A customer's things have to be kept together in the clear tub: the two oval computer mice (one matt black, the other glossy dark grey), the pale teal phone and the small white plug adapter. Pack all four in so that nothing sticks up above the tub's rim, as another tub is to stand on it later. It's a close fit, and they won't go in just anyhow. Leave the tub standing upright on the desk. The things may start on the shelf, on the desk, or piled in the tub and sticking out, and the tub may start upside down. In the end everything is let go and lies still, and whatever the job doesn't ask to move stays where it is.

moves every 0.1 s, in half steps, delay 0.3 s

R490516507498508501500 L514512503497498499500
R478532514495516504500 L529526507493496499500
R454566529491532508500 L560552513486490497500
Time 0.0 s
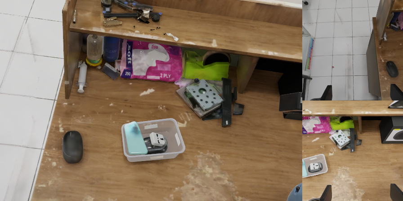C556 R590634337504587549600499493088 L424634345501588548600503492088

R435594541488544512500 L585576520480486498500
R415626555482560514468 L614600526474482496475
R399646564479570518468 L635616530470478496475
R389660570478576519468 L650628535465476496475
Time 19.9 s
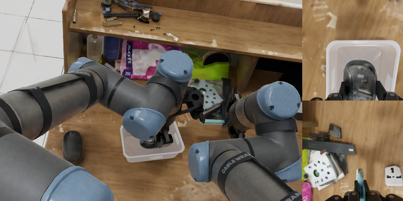C556 R582713377499592539507539408009 L534726370500600502530502405050

R382508490 L333476483508338518490
R344510487500498500492 L338484484507344516490
R316512484 L346488482509352516490
R308512481 L371492484508376514490
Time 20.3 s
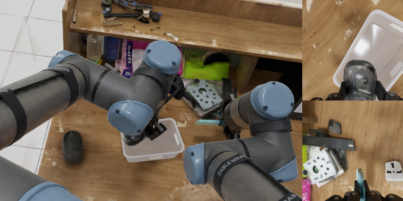C556 R577713377500592539507539408009 L519719369493600503575507434050

R308514481 L394494487507398510490
R337512482500498500491 L429496492503430507490
R365510485 L456496495502458505490
R406508489 L475498498502476504490
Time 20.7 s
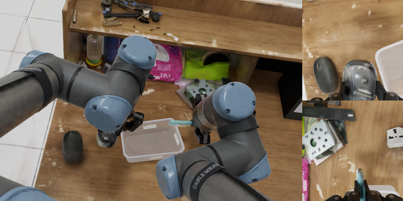C556 R557714376499592539508539408009 L500717367485599499598515489050

R442504493 L488498499501488502490
R468502497 L493498499
R484502498 L497496499
R493500499 L497496499
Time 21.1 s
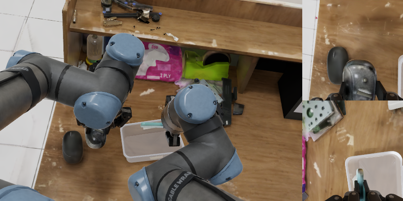C556 R539716374499592539508539408009 L494717367483598497598517512050

hold
hold
hold
hold
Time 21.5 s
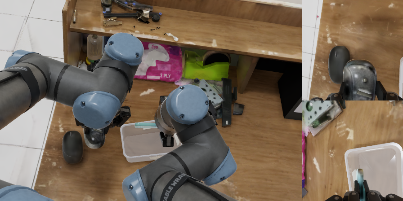C556 R537716374499592539508539408009 L493717367483598497597518514050

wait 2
R498516501
R496534502
R496556502
R496574502
R498582501
R500582500
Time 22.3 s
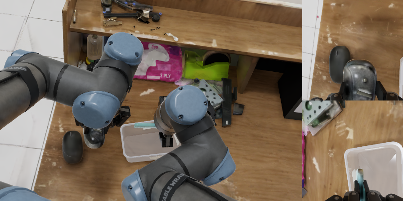C556 R536717374499592539508539408009 L493717367483598497598517514050

R499572498
R499560498
R499550498
R499542498
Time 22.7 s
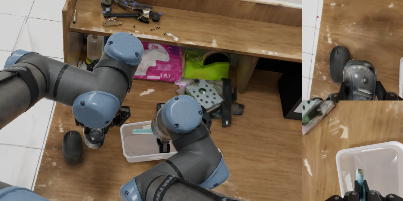C556 R536726374499592539508539408009 L493717367483598497598517514050

R501532497495498498517
R501522497490498498517
R500512496483498496517
R502506495479500496517
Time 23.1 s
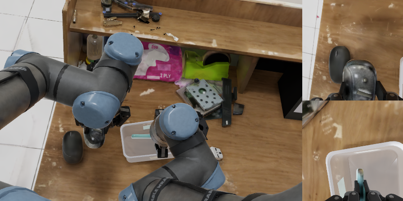C556 R536732374499592539508539408009 L493717367483598497598517514050

R504502489476500500515
R503498486476500504500
R503488481476500510500
R504482479479498516500
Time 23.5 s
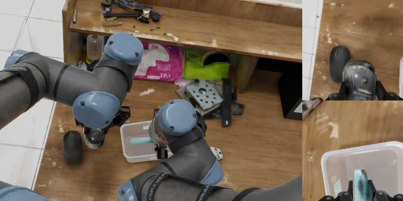C556 R536734374500594534510534406026 L493717367483598497598517514050

R504468479483498521500
R504454483487498525500
R505440487492500521500
R508430492496500515500
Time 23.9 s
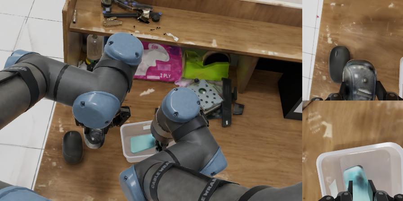C556 R536733372497597525509525404027 L493717367483598497598517514050

R541426493491496519533 L519500503
R574426494486492523534 L538502503
R623446492478486534534 L578502508
R663466492473482542534 L610504511
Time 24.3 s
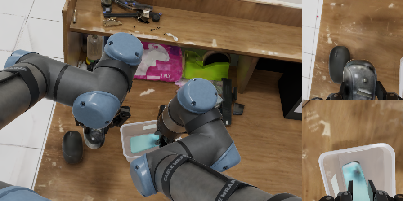C556 R537727370488597520507521403027 L493717367483598497598517514050

R690488491470480550525 L635504513
R707504490467480554510 L650506513
R706516491469480553500 L638506512
R700520489469480553500 L622504510
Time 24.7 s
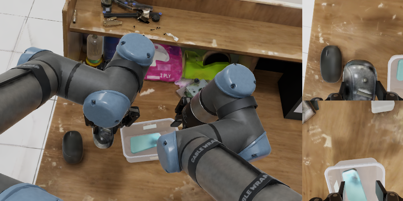C556 R549720369476596511510514401055 L501717367483598497598517514050

R669520492474484544500 L586504506
R641518493479486537500 L554502505
R596512495485492526500 L529500502
R559508496492496517500 L514500503
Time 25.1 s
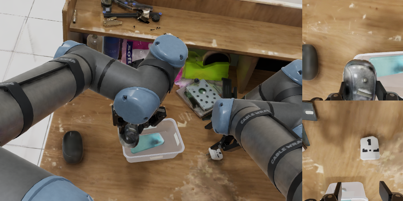C556 R574722368456590495517503402060 L517718369483598497598518514050

R533506496496498511500 L507500501
R516504497
R508504499
R504502498
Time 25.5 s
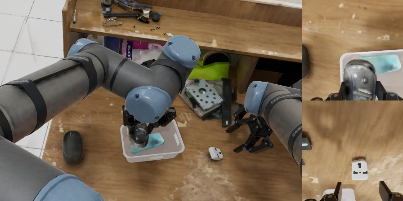C556 R587723368446583487521498402060 L522718369483598497598518514050

hold
hold
hold
hold
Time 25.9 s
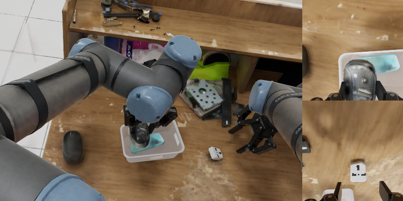C556 R589724367444582486522498402060 L523718369483598497598517514050

hold
L499516498
L502532499
L502552499
L502570499
L502570499
L502564499
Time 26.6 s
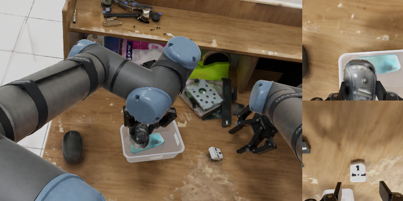C556 R589724367444581486522498402060 L523719369483598497598517514050

L501554497
L501546497
L499538498
L497532497
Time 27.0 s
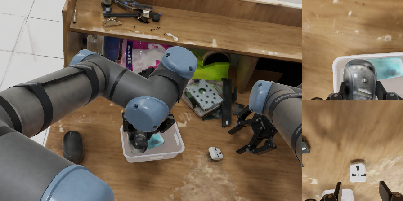C556 R588724367444582486522498402060 L523727369483598497598517514050

L497522497500502500514
L497514497500502500508
L497508499500502500508
L500504500500500500508
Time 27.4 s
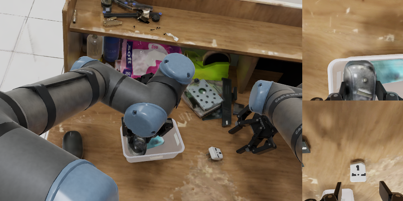C556 R588724367444582486522498402060 L523732369483598497598517514050

L500498500500500500508
L502492499
L504474500
L507456501
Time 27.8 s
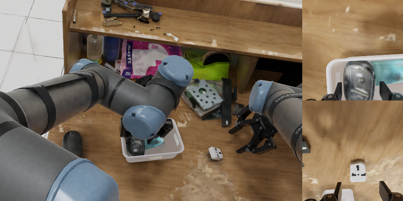C556 R588724367444582486522498402060 L522733369483599497598517513059

L483436501501500497521
L455424498501500493521
L407432493503502488521
L364446488502502484521
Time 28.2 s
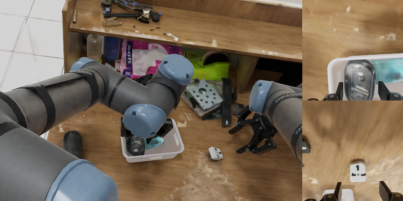C556 R588724367444582486522498402060 L522731369483598497598517513057

L332464484503502481512
L313476481504502479500
L315488481505502481500
L324494481505502481500
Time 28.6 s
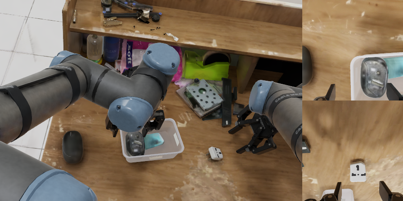C556 R588724367444582486522498402060 L513723368487599497598513513079

L351498484504502483500
L378500486503502488500
L417500490502500490500
L449498494
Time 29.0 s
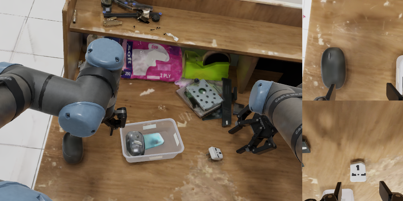C556 R588724367444582486522498402060 L491721366495600499599505512079

L474498496
L488498499
L496498500
hold
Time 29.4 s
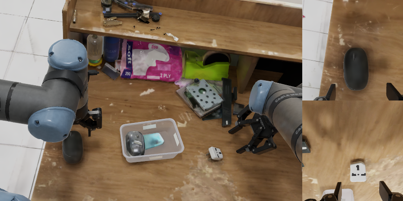C556 R588724367444582486522498402060 L479722365500600500599500512079

hold
hold
hold
hold
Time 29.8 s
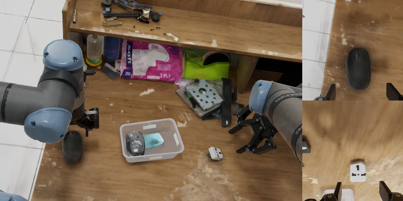C556 R588724367444582486522498402060 L478722365500600500599500512079

hold
L502516499
L502534499
L502560499
L502584499498498501500
L502588499
L501586497
L501572497
L499560498
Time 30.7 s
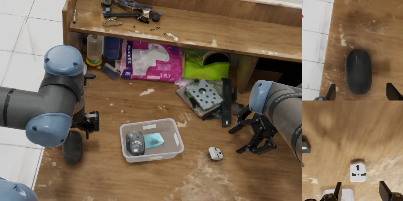C556 R588724367444582486522498402060 L478727365500600500599499512079

L499542498500500500460
L499530498500500500460
L499518498500500500460
L499512498
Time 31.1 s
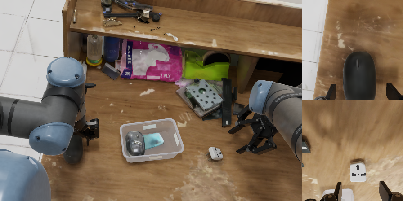C556 R588724367444582486522498402060 L478736365500600500599500513079

L499506498500500500460
L499504498500500500460
L499498498498500501460
L498492496498500501460
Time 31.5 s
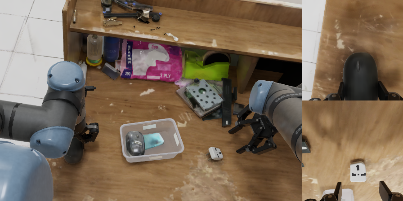C556 R588724367444582486522498402060 L478738365500600500599500513053

L501476497498508501490
L503462497498516501490
L517438504500546500490
L528420505502574499490
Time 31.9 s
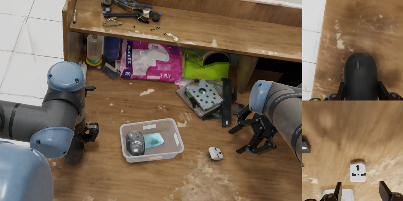C556 R588724367444582486522498402060 L478738365500600500599500513053

L560414508502606499490
L586412513502630499490
L614424516500648500490
L634436518500658500490
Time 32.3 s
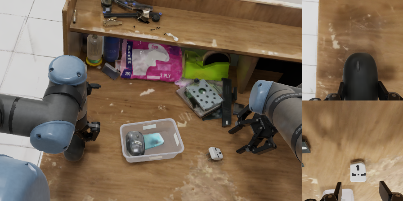C556 R588724367444582486522498402060 L480732365500600499600500497053

L646452519500662500490
L652466519500664500490
L656476517500664500490
L658484518500666500490
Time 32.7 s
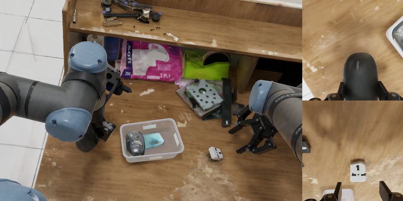C556 R588724367444582486522498402060 L492723366500600500582499442053

L658490518500666500490
L658496518500666500490
L650502518502656499490
L640504515502646499490
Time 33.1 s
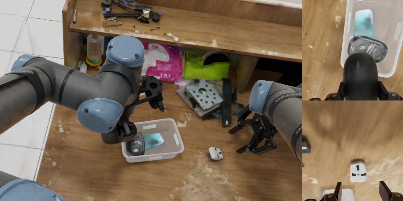C556 R588724367444582486522498402060 L510719369500600499526499403053

L617506512500620500490
L596506510500598500490
L564504507500566500490
L541504504500542500490
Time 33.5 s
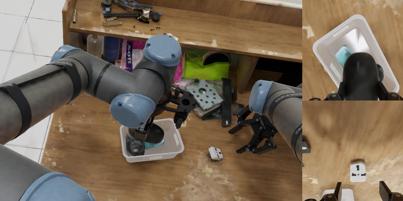C556 R588724367444582486522498402060 L528719371500600500461500408053

L523502503500522500490
L512502501500512500490
L507500501
L503500501
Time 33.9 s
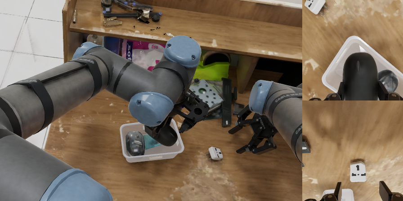C556 R588724367444582486522498402060 L537720372500600500434500425053

hold
hold
hold
hold
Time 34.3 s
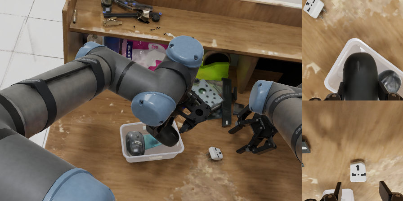C556 R588724367444582486522498402060 L538720372500600500431500428053

R490514498 L500520500
R481528497500502500500 L500538500
R467548495 L500560500
R455562491503504501500 L499578498
R454564490 L499574498
R457562491 L498568496
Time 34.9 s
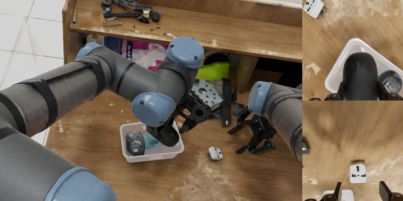C556 R588725367444582486521498402060 L538721372500600500431500428053

R462552493 L498556496
R468544492 L499548498
R476530495500500500460 L499534498500500500514
R483520496500500500460 L499524498500500500508
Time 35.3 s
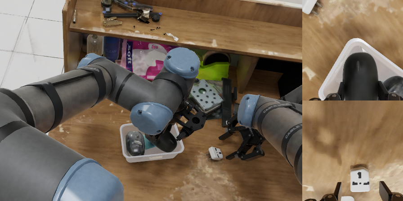C556 R583732366444582488520499402060 L538730372500600500431500428053

R490512498500500500460 L499514498500500500508
R493506499 L499508498500500500508
R496502500500500500460 L499498498500500500508
R497500499500500500463 L499492498
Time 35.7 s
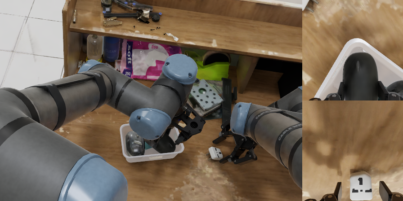C556 R580736365443582488520499402056 L538734372500600500431500428053

R497494499498500501466 L499492498
R499490498498500501466 L499492498
R499490498498500501466 L500472500
R500490500 L500454500
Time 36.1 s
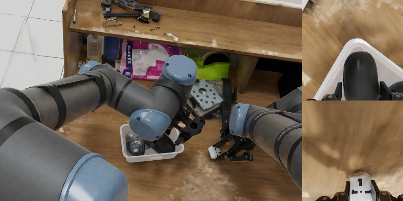C556 R579737365443582488520499402034 L538735372500600500431500428061

R499474503504492498490 L480426498
R497458503507486497490 L462406497
R483432501516460491490 L414398492500500500527
R469412498524440485490 L372398486500500500527
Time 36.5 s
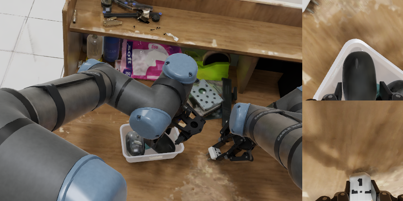C556 R579736365443581487520498402034 L538732372500600500431500428061

R433404497534412478490 L336408480500500500527
R401402493543390473490 L315416476500500500527
R370416491549374468490 L303426473500498500517
R346430491553364466490 L295432472
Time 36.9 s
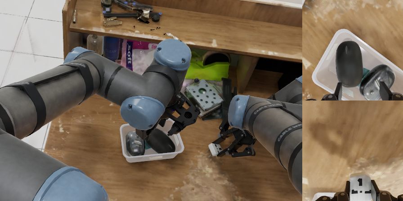C556 R577730365448584484533503406034 L530721371500600500431500428066

R332450490554360463490 L304440472
R323466490554360463490 L313444472
R331478493551368467490 L344456477
R340488494547378468490 L369464481
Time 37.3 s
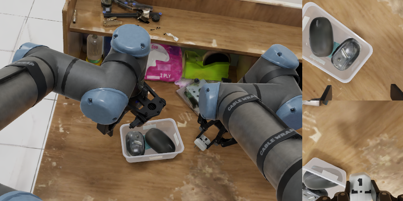C556 R563719364468593480574512434034 L507711369500600500431500428088

R367494495539398474490 L411476486
R391498495532418479490 L444486492
R427500497520444487490 L470494496
R455500498514466492490 L486498497
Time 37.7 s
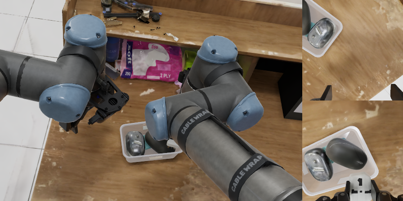C556 R543716363491599490599508486034 L487705366500600500431500427088

R476500500507482497490 L493500499
R489500500504490498490
R494500501
L504500500
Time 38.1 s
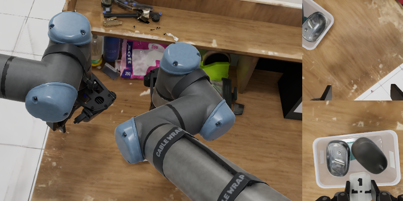C556 R533716363499600499599501513034 L482704365500600500431500427088

L506500499
L504500500
L504500500
hold
